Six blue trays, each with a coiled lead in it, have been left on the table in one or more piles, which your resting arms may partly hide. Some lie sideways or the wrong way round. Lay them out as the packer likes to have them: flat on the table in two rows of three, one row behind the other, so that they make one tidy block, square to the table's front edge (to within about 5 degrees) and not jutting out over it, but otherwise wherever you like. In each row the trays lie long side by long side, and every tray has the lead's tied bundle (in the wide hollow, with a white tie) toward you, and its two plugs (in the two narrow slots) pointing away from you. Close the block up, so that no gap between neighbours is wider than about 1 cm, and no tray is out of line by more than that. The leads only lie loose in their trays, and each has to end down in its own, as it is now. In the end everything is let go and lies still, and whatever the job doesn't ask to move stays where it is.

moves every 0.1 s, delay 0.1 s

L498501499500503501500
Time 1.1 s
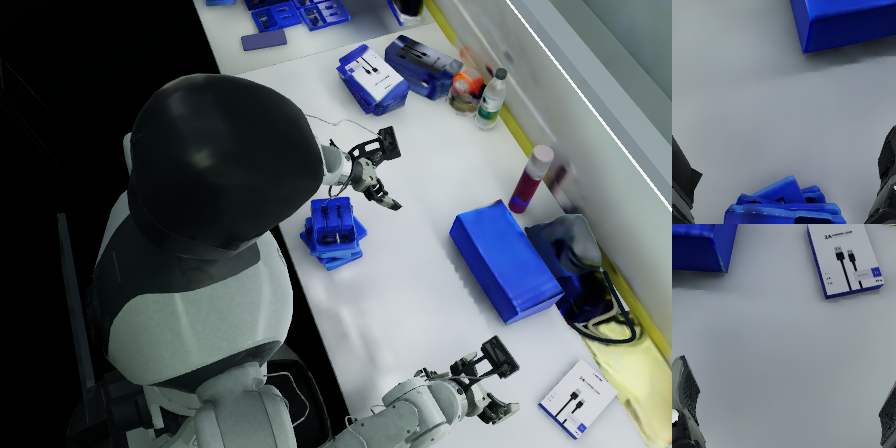C559 R580784333572557539548499412121e472780274 L537780445581557516520499402120e410765442

L496502498499505503500
L488508498500515509500
L482512495500524514500
L478512500503528517500
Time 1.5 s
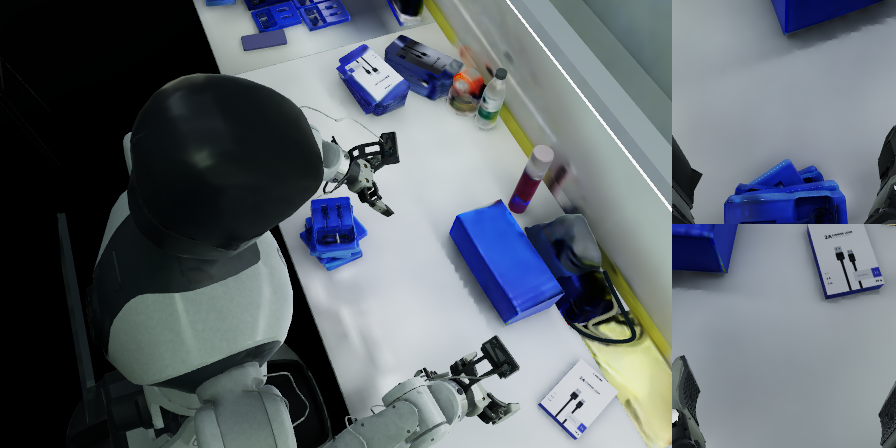C559 R580784333572557539548499412121e472780274 L533783441576565501502498400120e409762446

L477513499505532518500
L476514499507533518500
L476515498509532518500
L477515496511533516500e526470529
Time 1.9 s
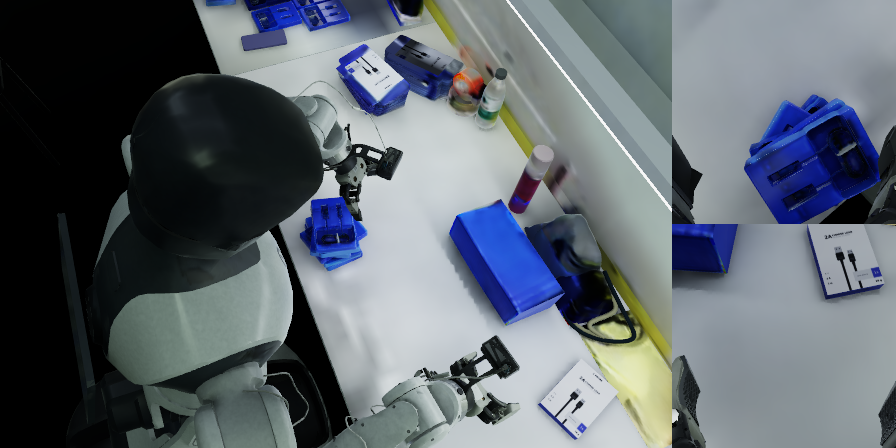C559 R580784333572557539548499412121e472780274 L520791438545585473451499413120e415751460

L478514495513533515500e527471525
L475515497516533514500
L477514494516534511500
L478515493517534509500
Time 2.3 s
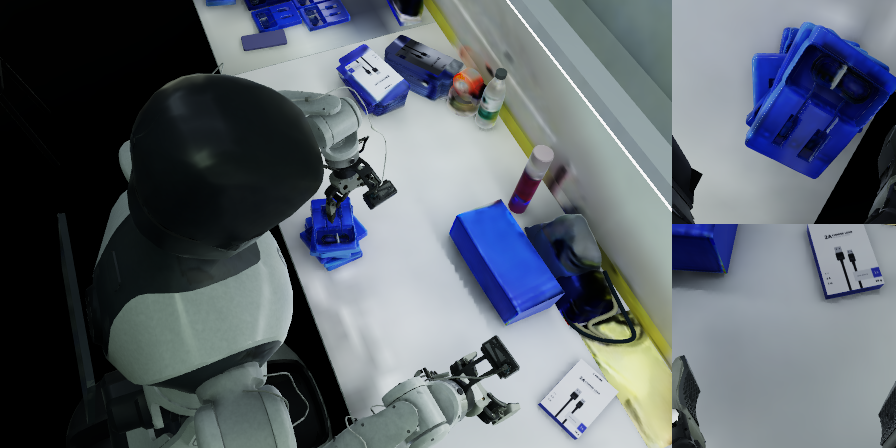C559 R580784333572557539548499412121e472780274 L510797436514597478415500447120e425741467

L477515492518534508500e523470515
L480511496516528505500
L485508497512522502500
L492504498507512501500
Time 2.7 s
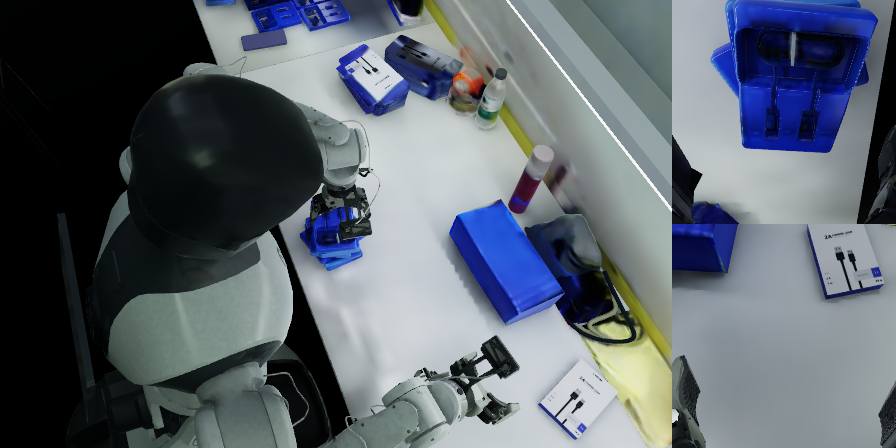C559 R580784333572557539548499412121e472780274 L503802433501600495402500481120e432735471

L496502498502504501500e506487505
Le504489504
L500499503
hold
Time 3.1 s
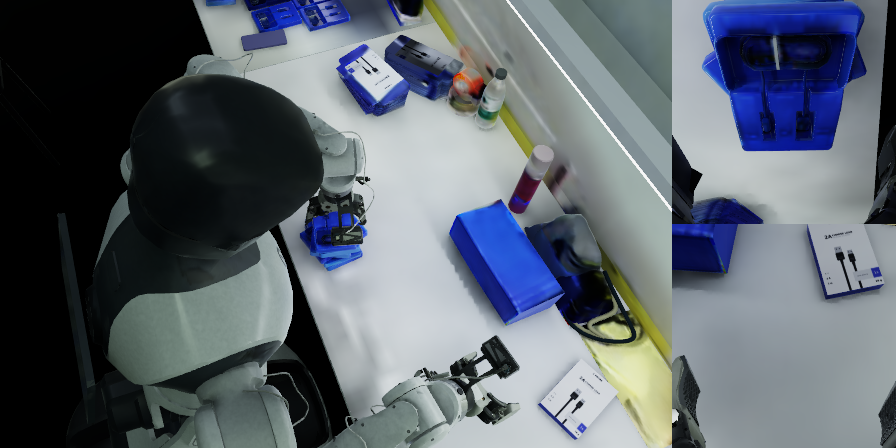C559 R580784333572557539548499412121e472780274 L501803433500600498401499488120e433731472

hold
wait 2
L499506503
L499512505
L496524510
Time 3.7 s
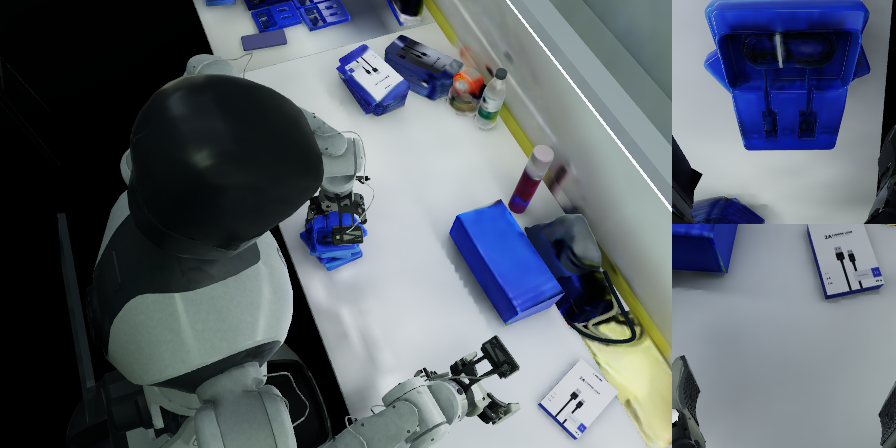C559 R580784333572557539548499412121e472780274 L501805434500600499401500489120e433731472

L495532513e496498501
L495531510e500496502
L496525508
L499514503
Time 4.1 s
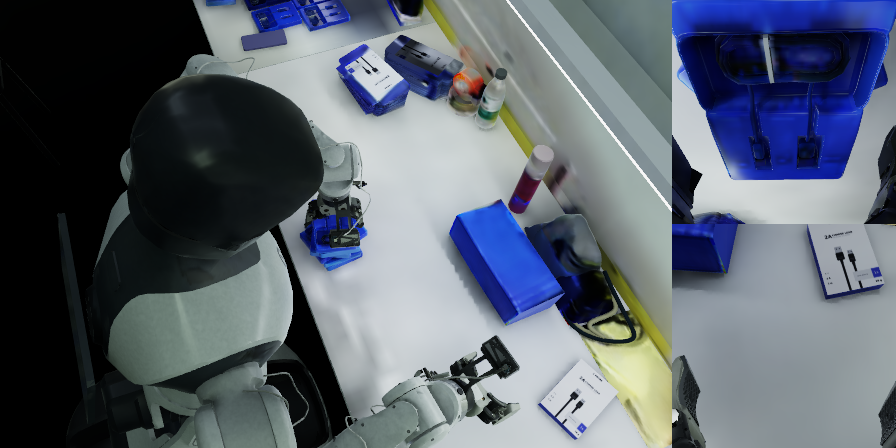C559 R580784333572557539548499412121e472780274 L500816438500600499401500488120e432732472

L498508499
L499503499500499500472e504494502
L499502499500499500472e504494502
L500500501501500500482
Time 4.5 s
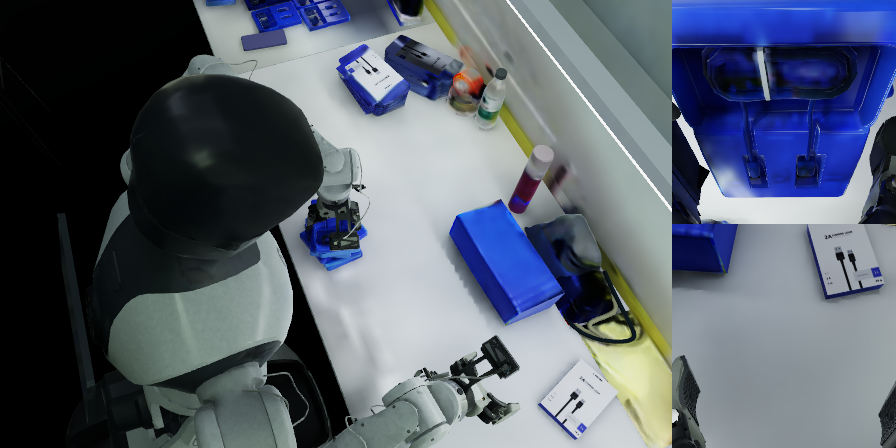C559 R580784333572557539548499412121e472780274 L499819438500600499401500487107e433732472

L501500500500500500485
L501500500500500500486
L501500500500500500486
L500499499
L500498500
L500497500
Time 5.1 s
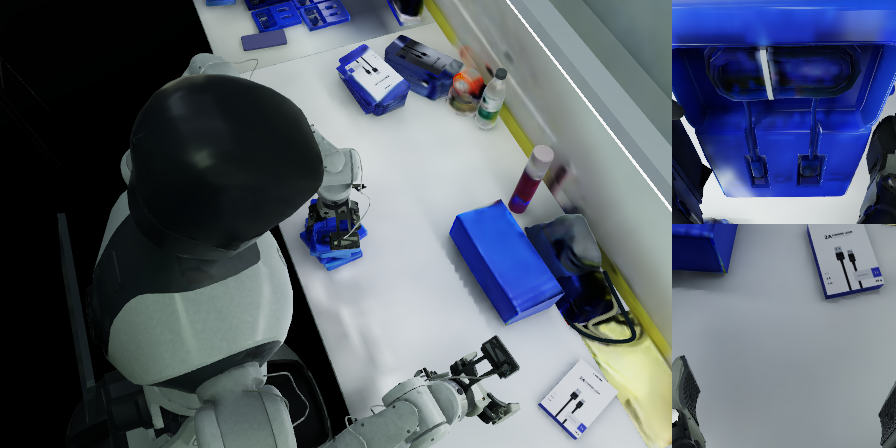C559 R580784333572557539548499412121e472780274 L500818438500600499401500487107e433731472

L500497500
L500493501e504487504
L500489501e504484505
L503489496501506499490
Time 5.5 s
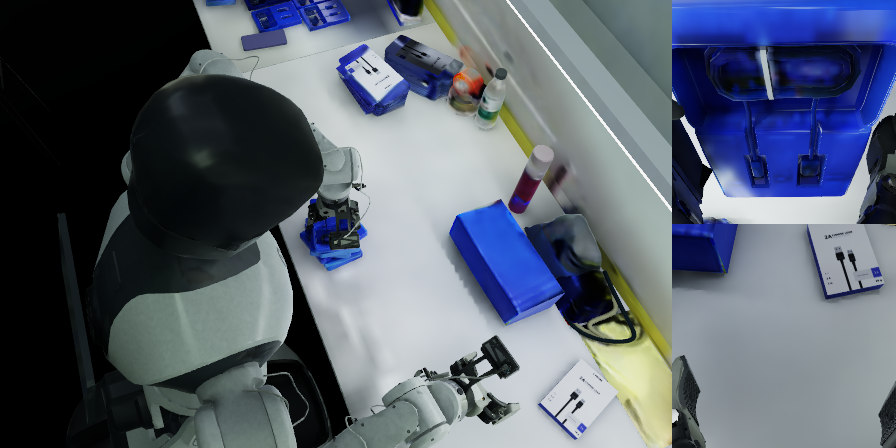C559 R580784333572557539548499412121e472780274 L499816438499600498401499487107e435729473

L505491489501512499490
L508495473500524500490
L512498462500533500490
L513499453499537500490
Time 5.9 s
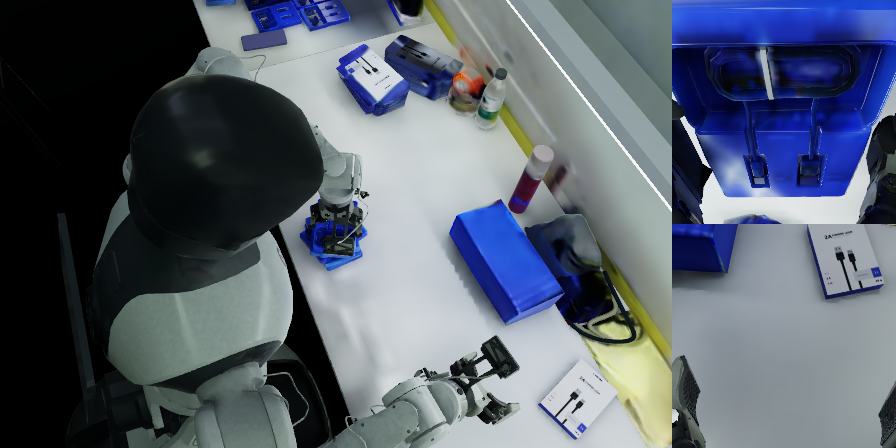C559 R580784333572557539548499412121e472780274 L502814427500600497402500518107e444723471

L514497459502540500490
L515497461503541500490e567453473
L515498461502540499490
L515503461502538499490
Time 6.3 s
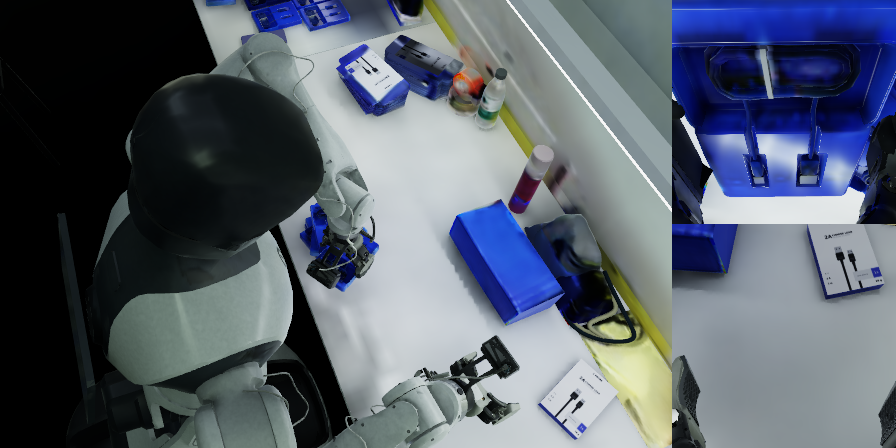C559 R580784333572557539548499412121e472780274 L508814411499600498424501565107e466710465

L513508460501537500490e547480457
L509521470501527500490e540488458
L507533485502517500490
L502538495501508501490
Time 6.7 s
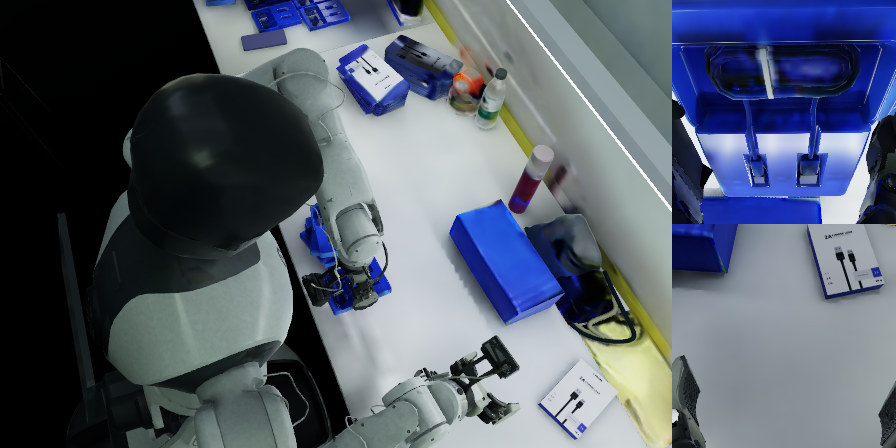C559 R580784333572557539548499412121e472780274 L513820396500600499460501592107e483705450

L499536498e514514479
L498523501e511504483
L499511502
L501503502
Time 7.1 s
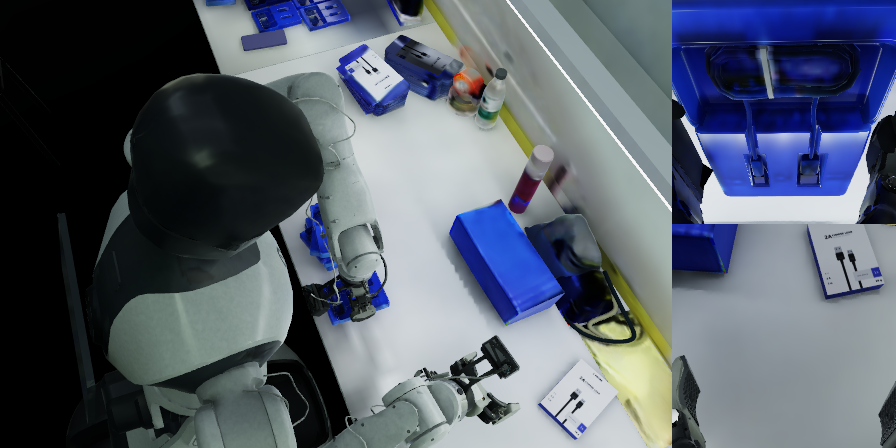C559 R580784333572557539548499412121e472780274 L512831395499600499464500593106e488708443

hold
hold
hold
L500504499
L499508499
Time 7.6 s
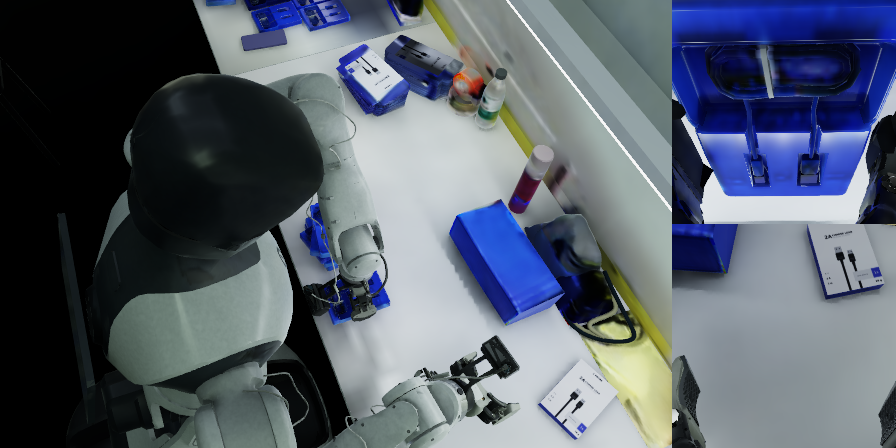C559 R580784333572557539548499412121e472780274 L513832395499600499464500593106e489709442

L499513500
L500516500e506505488
L500514500e507503487
L500510502
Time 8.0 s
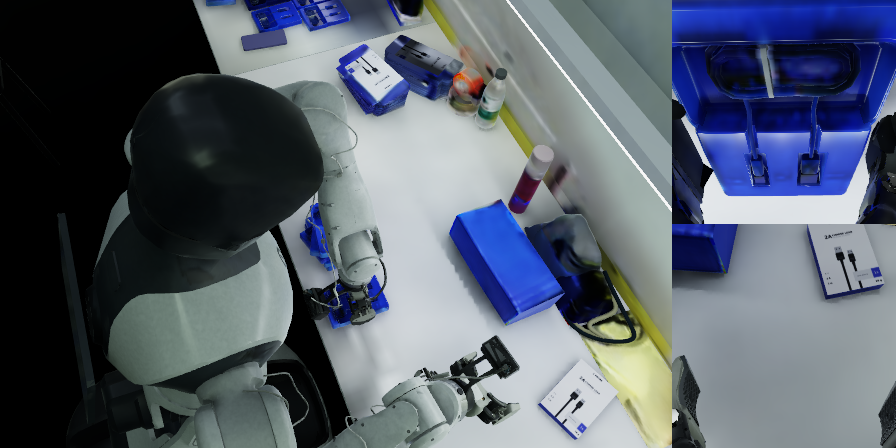C559 R580784333572557539548499412121e472780274 L512837395499600499464500593106e490711440

L501506502
L500504500
L500502500
Le502498496
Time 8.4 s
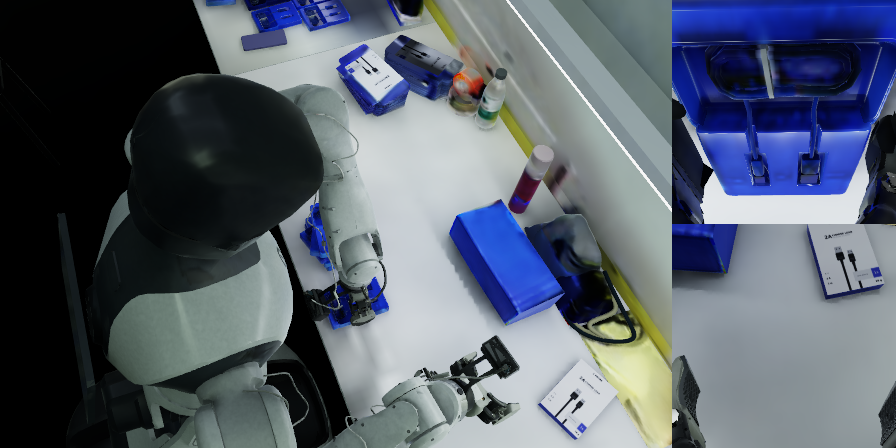C559 R580784333572557539548499412121e472780274 L513838395499600499464500593106e491712438

L500501500500500500514e503497495
L500501500501500500505
L500489500
L500476500
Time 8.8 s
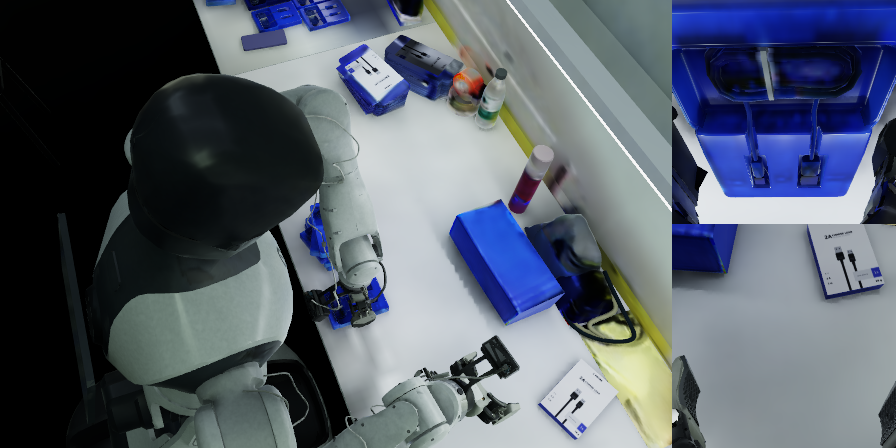C559 R580784333572557539548499412121e472780274 L512838395498600501464499593111e491709438

L502460500499498499509
L502452502499497499510
L500450513500487499507e486458517
L496451522500477499500e479459523
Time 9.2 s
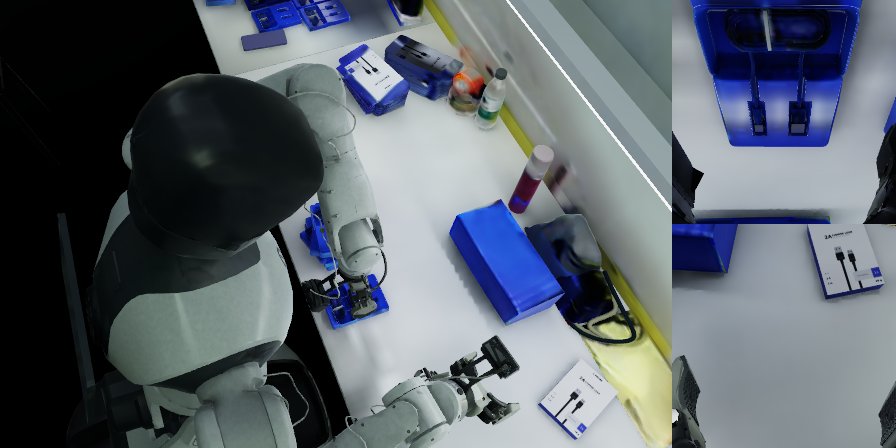C559 R580784333572557539548499412121e472780274 L511821397498600499455500589120e486698444

L493465534501469499500
L490479539501464499500
L488490539500461500500
L488496540500461500500
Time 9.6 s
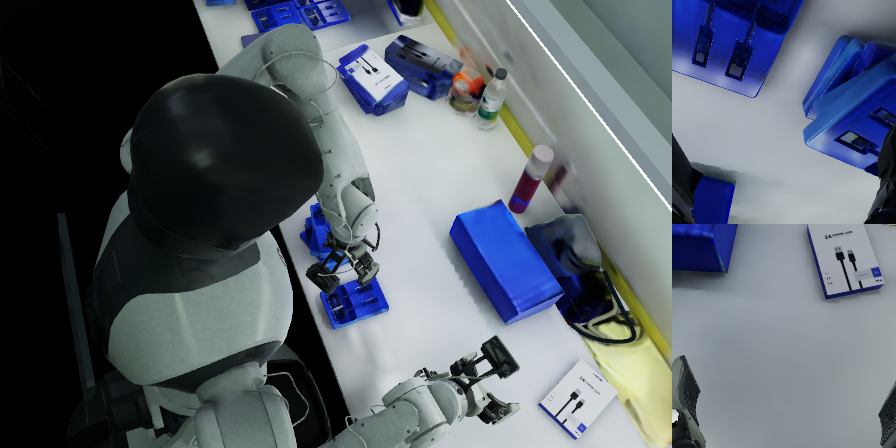C559 R580784333572557539548499412121e472780274 L508811410499600500421500562120e477690454

L488499541500461500500e471498524
L488500541500461500500
L489500539501463500500
L489499536501466500500
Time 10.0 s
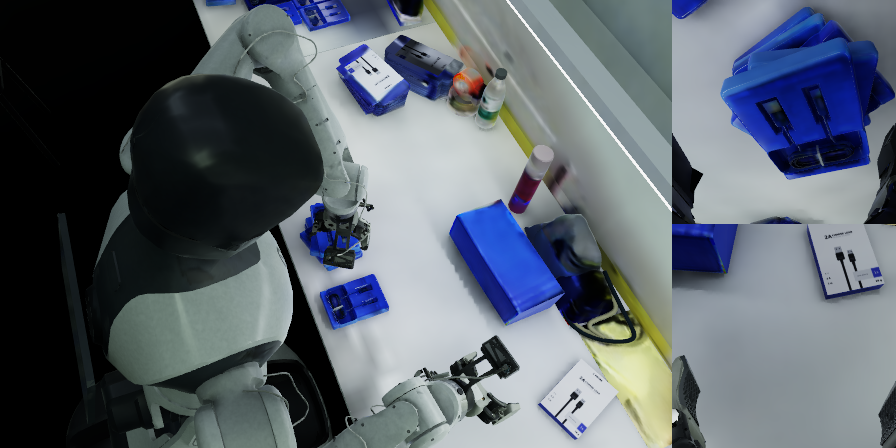C559 R580784333572557539548499412121e472780274 L503811428500600499400500502120e464690465

L493499524500478500500
L496499514500488500500e485504509
L499499506500495500500e492504505
hold
